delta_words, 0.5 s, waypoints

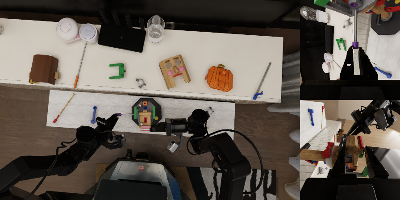R 6 737 -74, -100 1 -3, 0 -99 -12, 36. L -140 748 -29, 47 62 63, 1 71 -71, 12. Camera 870, -1 100 5, 100 1 0

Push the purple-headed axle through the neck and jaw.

R down 4 tipnear 1 close 36 L right 0 tipaway 0 close 12
